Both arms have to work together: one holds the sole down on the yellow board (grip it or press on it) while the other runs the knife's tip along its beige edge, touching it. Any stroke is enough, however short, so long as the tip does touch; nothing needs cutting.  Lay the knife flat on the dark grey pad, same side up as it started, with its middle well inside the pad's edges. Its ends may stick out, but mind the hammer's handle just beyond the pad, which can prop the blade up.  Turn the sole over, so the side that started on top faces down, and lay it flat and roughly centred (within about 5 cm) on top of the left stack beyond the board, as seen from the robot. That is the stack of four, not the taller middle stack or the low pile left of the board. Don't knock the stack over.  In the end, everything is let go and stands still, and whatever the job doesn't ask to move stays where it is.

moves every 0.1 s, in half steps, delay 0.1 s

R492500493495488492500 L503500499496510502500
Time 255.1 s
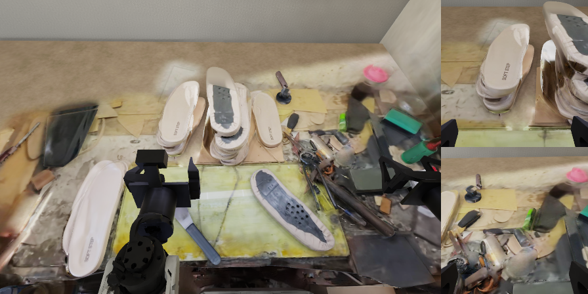C558 R598599306501534594600501499089e592591147 L470601305498535594600500502089e478591146

R489500491492478486500 L508502498491518506500
R487496487491470480500 L509504496486532515486
R494496487493474481500 L504498498493524512486
R487496483488466477500 L504500498489530514493
R475500476484454469500 L512504496483538516490
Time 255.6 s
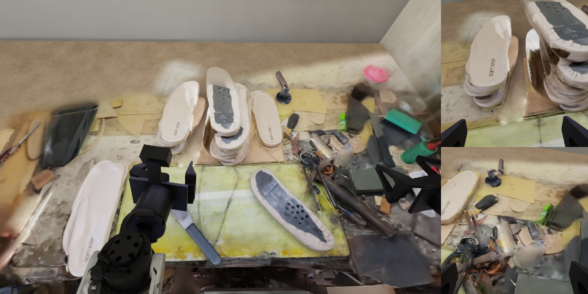C558 R594600303485542590597491520089e608589147 L473602305512542590599505485074e466590148

R467498470480442464500e674460540 L515502495481546519490
R470498468477434458500e700446563 L509500496482548522485e348470550
R465498465475426452500e716430591 L513502494479552523491e343460562
R457498460471416447500e729414620 L517504492477556523485e339452576
R457496455469408444500e738396652 L514504492476558525490e336442590
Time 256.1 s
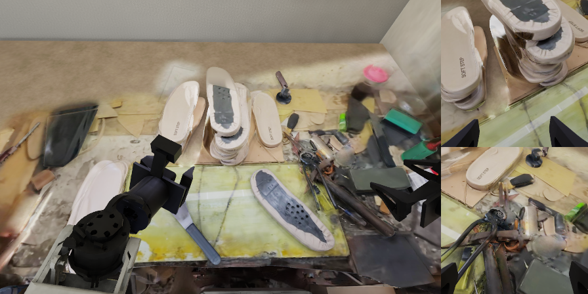C558 R587601298467556576584480551089e633583153 L477603303533555577588512454052e442586155

R457498451466400437500e742378684 L510506492474562527485e333430605
R457500444462394432500e736362716 L510506492473564528490e335420617
R460500438459386426500e722352743 L510506492472568530485e340410632
R465500434457380420500e699348766 L506506490471570532490e349402645
R475500433456376415500e669350780 L502504492470572533485e362398655
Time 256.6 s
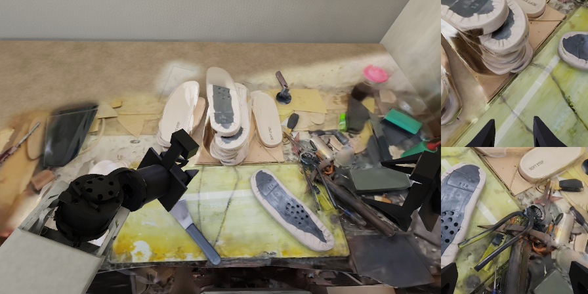C558 R576601293453570554555476580089e654576169 L483604302549568554565513425027e419577171

R484502430455372409500e634360787 L498504492470572533490e381398662
R492506425451366403500e601372796 L494502494469572535488e401404662
R498508419450360397500e568384804 L491500495469574535493e424412664
R509510424451364395500e550390795 L489500495473568533490e442424650
R520510425451366395500e536394788 L486500496474562531495e456434635
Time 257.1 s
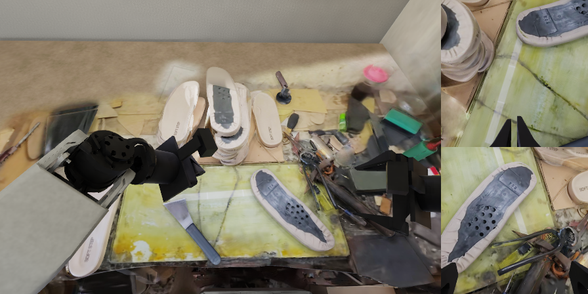C558 R565600287449581530520477595089e664570190 L488606299555580526534507406002e405567191

R532508435457380401500e527400760 L479498499479548527500e465444608
R543508444463392407500e523408732 L475496503485536521500e475454580
R553506455468406415500e521412705 L474492508491522515500e481466554
R561502465472420422500e518418679 L477492512498510511500e487478529
R564498476479434431500e515426652 L485494510
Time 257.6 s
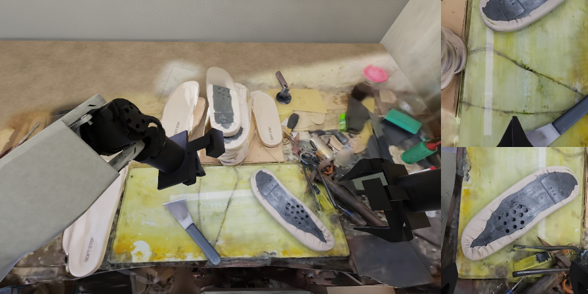C558 R561602281457590508488485598089e667566207 L488606299549587505510500400000e401561206

R562496486484446439500e514434628 L492502498
R559494496488458451500e510444602 L496504495
R549490504493470461500e509456578 L496504495
R537488513498480473500e505468554 L495502497
R519488519502490485500e501482533 L497502498
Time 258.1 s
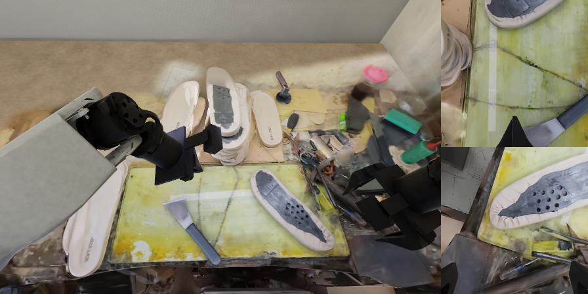C558 R567603276480598491463501593089e668559221 L487605300548588506509501400000e400560207

R504490521504498498500
R497496512
R498498508
R497498505
R497498505
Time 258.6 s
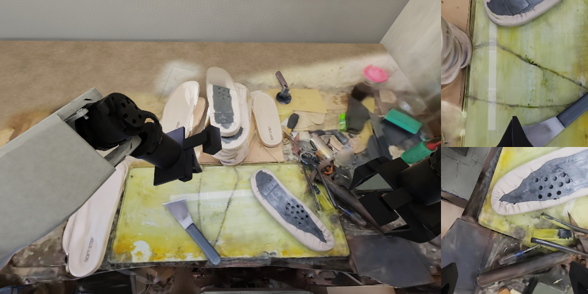C558 R569602278485598491461502592089e669557225 L486606300548588506509501400000e400560207

R497500505
hold
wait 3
R480504497505486499500 L504500505498504499500
R458512496507472500500 L509502508498508499500
R421520487510452499494 L510500515501510498500
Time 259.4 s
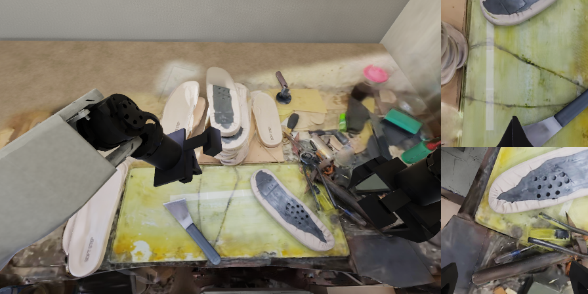C558 R568603278486599493455500589089e667557226 L486607299547588503507499400000e400560207

R397520492513440498494e439518578 L512496519504510498500
R386520494514434499492e432512590 L513498517501510498500
R387518501517430499500e423510592 L515500514499512497500
R383516508519428500494e414514588 L516498517502512497500
R377516498516430500500 L515498518502510497500
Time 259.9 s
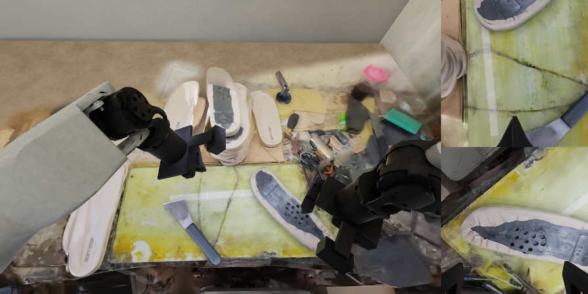C558 R546611274492600496416495554077e653562241 L489607301548588499498500400000e402561212

R384516495516434500493 L513498517501510498500
R389520494516436500495 L514498516501510498500
R389522494514436499493e409492573 L516498517502510497500
R389522494515434498500e405484576 L513498517502510497500
R390518501518432497494 L514500516501510498500
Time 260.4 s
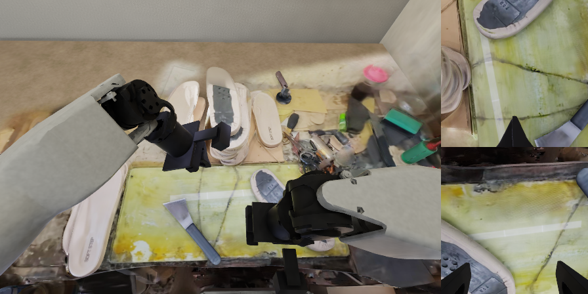C558 R520619271492600503400493496066e631566256 L491608304549587495489500401000e405562216

R384516502517432499500 L514500516501510498500
R388518493514436499493 L511496513501506498500
R396524491514440499495 L506496509
R413532494513452498500e418526497 L502496504
R428540496509462496500e431534482
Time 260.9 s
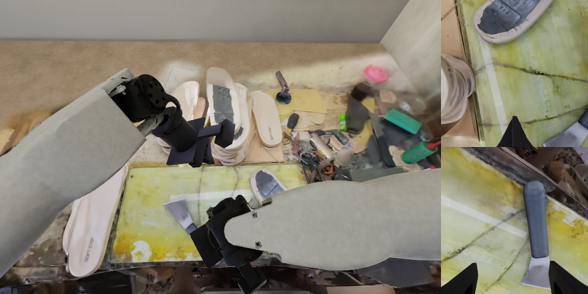C558 R494626270489599511419498442056e609565267 L493608306549587492484500401000e407563220

R452560487503480499500
R474576482498494499500
R491546495
R497516501e496514488
R497498498e501508491
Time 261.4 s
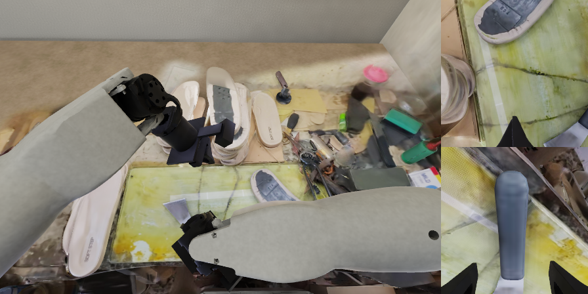C558 R486638269489599512427500432056e599571264 L493608306550587492484500401000e407563220

R499496502
hold
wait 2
R497512501
R498524503
R500530504498498499500
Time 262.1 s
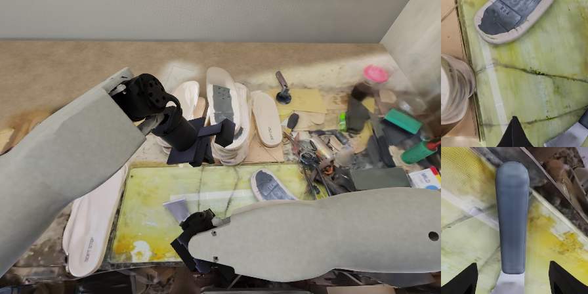C558 R485638271488598513426501432056e599571263 L493608306550587492484500401000e407563220

R499524502
R499518502e499516483
R498516499e499518478
R500520493
R500520496
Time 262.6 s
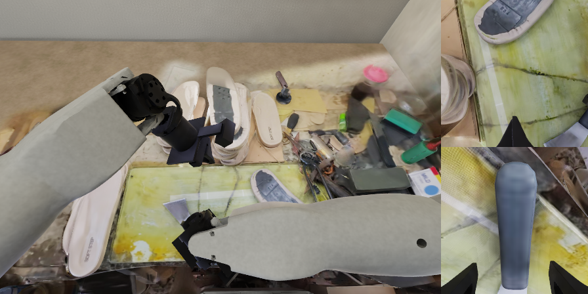C558 R485643271489599513427500432056e598574260 L493608306550587492484500401000e407563220

R502518501
R499510502
R498506499
R498502499
hold
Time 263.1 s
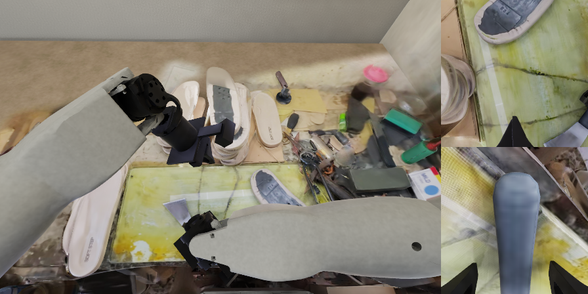C558 R485645271489599513427500432056e598574259 L493608306550587492484500401000e407563220

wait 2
R500502500500500500460
R500502500500500500460
R500500500500500500460
R501500498500500500475
R501500498500500500475
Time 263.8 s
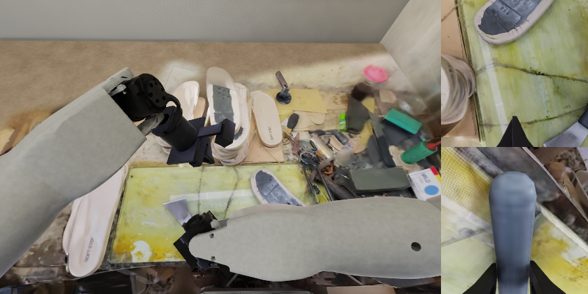C558 R485646271489599512427500432025e598575259 L493608306550587492484500401000e408564220

R501500498500500500475
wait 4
R501486498500504500490 L526512495500510500500
R504472498500508500490 L552526487502520501500
R506474490499524502490 L572530485500522500500
R511480493501538503490 L574528486500522500500
R523496486500544500490e513542445 L568524492503522499500
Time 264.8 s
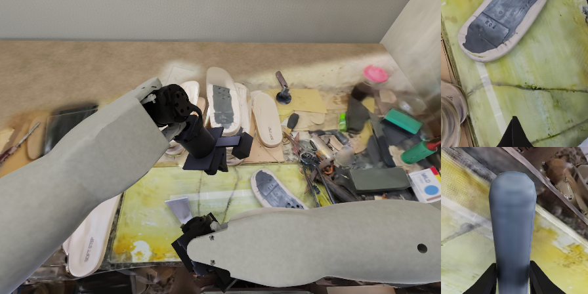C558 R486641270490598515420501441025e599576257 L503614303547587485471500404000e413567224

R525502478497548501490e511544439 L564524495503522499500
R522506471496552502490 L566526491502522501500
R520502475499550502490 L567528489502522501500
R520498482499548502490 L569526490500522500500
R521498485499550502490 L568526492500522500500e542508542
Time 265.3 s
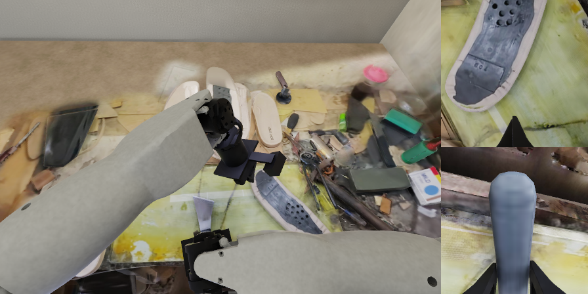C558 R492642265498599517402501481025e601585245 L519622300542588477452500412000e423573231

R523498486500550500490 L563528492502520501500e537504539
R523500481500550500490e507510481 L554526495504518500500
R520500479499550502490e508506486 L543530498503512499500
R522498487502548501490 L536540491500506500500
R523496493502550501490 L527546486
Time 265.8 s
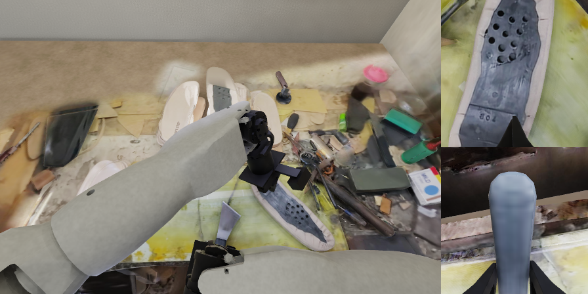C558 R497642260506599516404501526025e602589237 L532630297538588472439501420000e433575238

R523498486499550502490 L522548483
R523502481497544501490e511504490 L510540487
R522504487499540502490e513498501 L505530491
R528504508503526499490 L501520498
R530506523503514499490 L500518500
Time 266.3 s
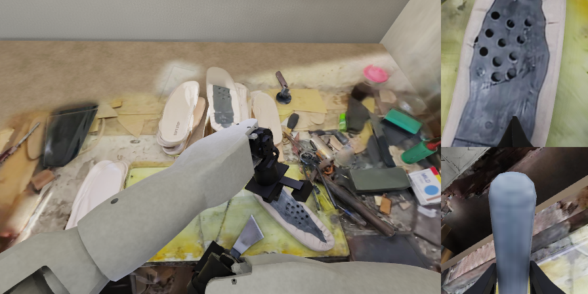C558 R503644256511599512421502561025e604590233 L535639294537588471439500421000e437578236

R520504517502508501490 L500518500
R508500510e513488522 L500518500
R501496505e504488524 L500516500
R499494509 L500514500
R499492513 L500514500
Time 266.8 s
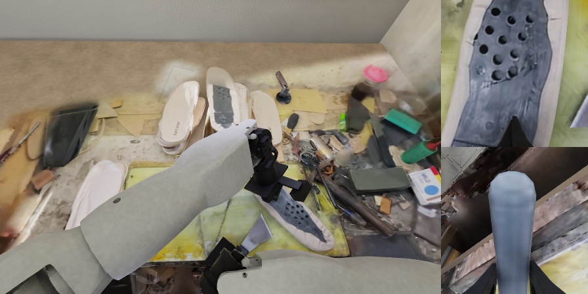C558 R507645257512599512424502565025e607589234 L535640295538588470438500421000e437578237

R499494509 L500514500
R499496506 L502514501
R500498504 L502514501
L500514500
L500514500
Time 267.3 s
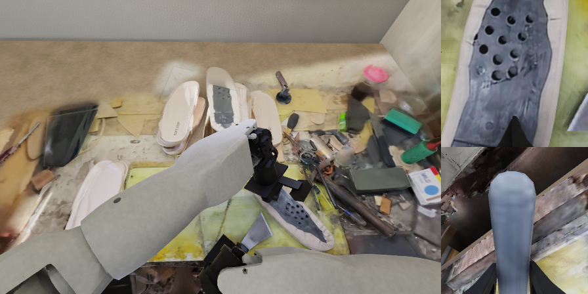C558 R507645259512599512424501566025e607589235 L535640295537588470438500421000e437578237

L500514500
L500514500
L502514501
L500514500
L500514500
R507498504 L500514500
R514498508 L500514500
R518498513 L500514500
R523500516e521484522 L500514500
R523500509e524482526 L500514500
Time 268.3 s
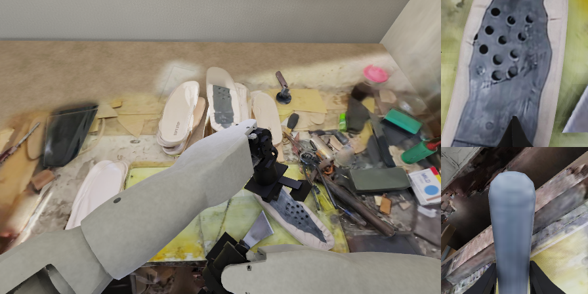C558 R508644260511599512425501566025e609588236 L535640295537588470438500421000e437578237

R523496509 L500514500
R518498497 L500514500
R520502486 L500514500
R522504483 L500514500
R525504482e522490506 L500514500
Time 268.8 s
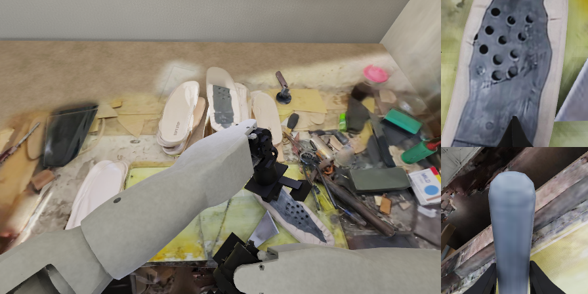C558 R512643259510599513424499565025e613586238 L536640295538588470438500421000e437578237

R527506483e523490509 L500514500
R528506484 L500514500
R521500489 L500514500
R521500485 L500514500
R518504490 L500514500
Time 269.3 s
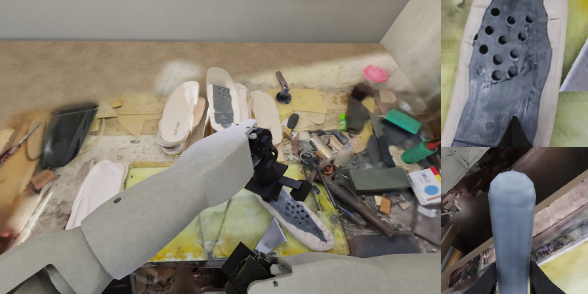C558 R516643254510599513424500565025e618585238 L536640295538588470438500421000e437578237

R512506496 L498514499
R507504500 L498514499
R507504500 L498514499
R507504500 L498514499
R505504499 L498514499
R504504500 L498514499
R504502500 L498514499
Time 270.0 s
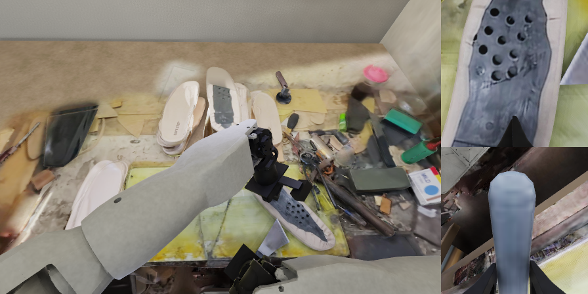C558 R517643254511599513424500565025e619584238 L536640295538588471438500421000e438578237

L498514499
L498514499
L497514498
L497514498
L497514498
R501478491 L497514498
R501454482 L497514498
R521436489 L497514498
R533426504504500505490 L497514498
R569442514503510502490 L491486499
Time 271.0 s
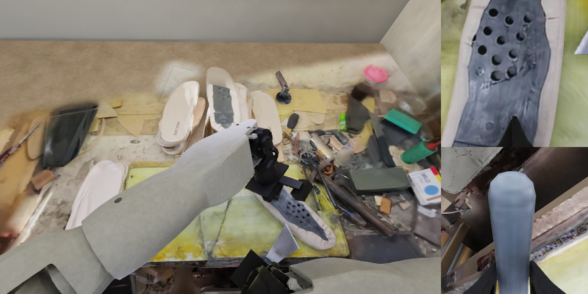C558 R521636250513599510426503567025e623582239 L536640295538588471438501421000e437578237

R594460522503516502490 L485460502
R613476517503520502490e606464464 L478446501497494498514
R619482509502524501490e610468443 L473442502492488493505
R620488498500526500490 L465452500488480488506
R624488500500528500490e608456430 L463464487483474485500
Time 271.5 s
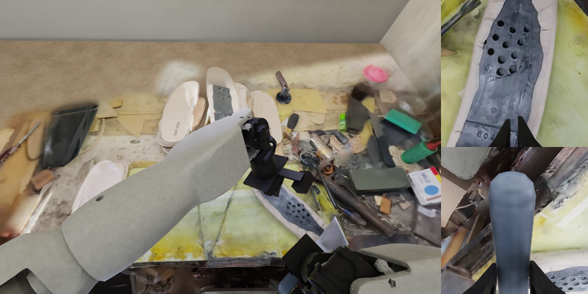C558 R545628255515598510439501579025e644572236 L534630296543586471444501417004e433577235

R626492509502532501490e606452422 L462476474477470484509
R630496509502536501490e601448414 L460482469474468482508
R634506502499540502490e596444408 L459482471475466480510
R637510501499544502490e588442406 L458480472475464480507
R632518503500544500490e572452401 L460480469475464480510
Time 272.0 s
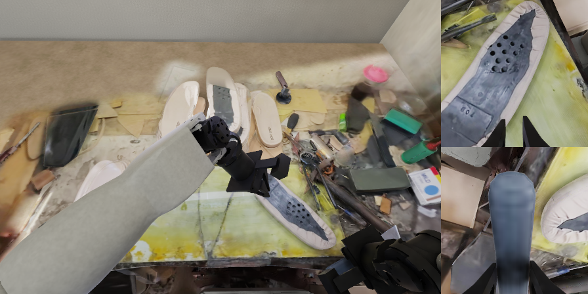C558 R573627258516598506464501593025e665563220 L526622293566570472469491405015e424577222

R625524499500542500490e553470389 L463482468475466480507
R605540493498540499490e526496385 L464482467475466480510
R593556493499544502490e505516379 L463482468473466479507
R573548491499534502490e498520396 L463480468473466479510
R557540490499526502490e495520413 L463482468475466480507
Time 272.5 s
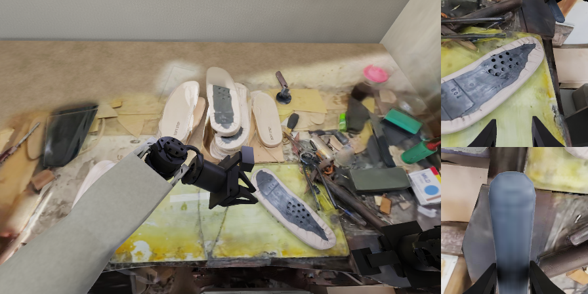C558 R593630261518598502488500599025e674558204 L517615289585550484498474403029e418578204

R541532487499518502490e490520428 L469484470476470481510
R521522485499510502490e487522445 L481490474482480487507
R502516485e484522460 L478488475481478486500
R487510487 L476478481480474483507
R482504491 L478482482485480486507
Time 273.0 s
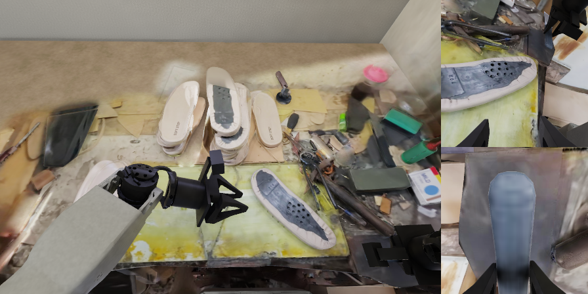C558 R601635259519598499499501600025e673561193 L510611285594535500516457411040e416577187

R486498503 L481488474483478485505
R488496504e483520482 L481480477481472481508
R490496505e479524478 L483480482484478483507
R486502496 L483486473482478484500
R488504486 L479476478477470479507
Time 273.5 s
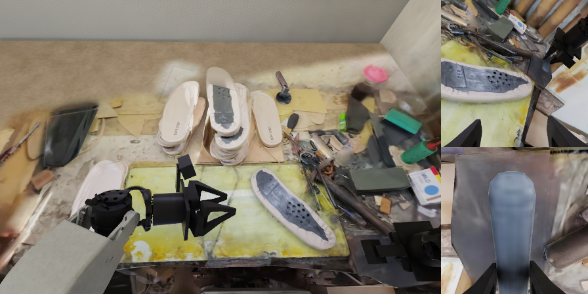C558 R600634261518598501498499600025e670563190 L503607282595525516528443423051e418577171

R501496503 L470468477475464476507
R504494509e482520480 L472478469473464474510
R501498505e480522476 L476478467474464473507
R492506493 L476474469474464473510
R495506485 L474472473475464476507e558490411
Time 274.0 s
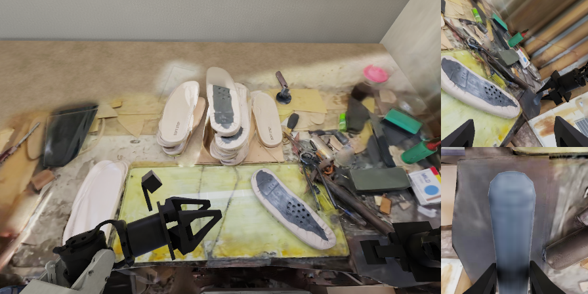C558 R599634260518598502497499600025e668566187 L495601279590513542536423448064e429577150

R506498506 L473472474477466477510e555484417
R509496512e482518480 L472472473477466477507
R504498505e479520478 L469472479477464477510
R495504492 L474468477479464473507e575482426
R494506487 L472470476479464473510e568476431
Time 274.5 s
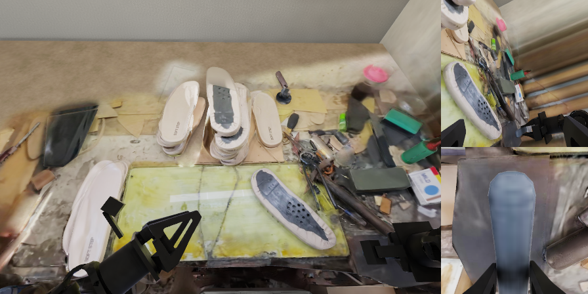C558 R599634260518598502497499600025e666568185 L486595274574509567531408478078e446575131

R504498505 L467470478479464478507
R505496510e483516482 L470472484483470482507
R504498505e481518481 L485476486489478484505
R496504495 L492486493495490492500e518490483
R496504488 L496490500e494492494
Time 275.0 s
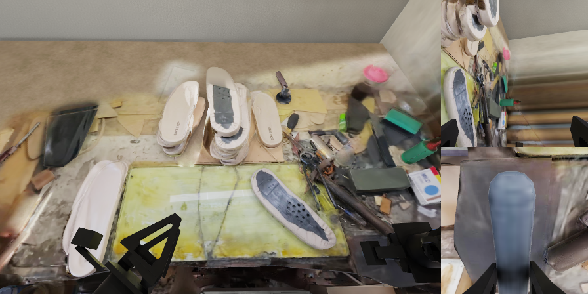C558 R599634260518598501497499600025e664570183 L480591270556511582518402500088e461571118

R503498502 L499492502
R505496508 L500490500
R502498504 L499490502
L499492502
L500494500
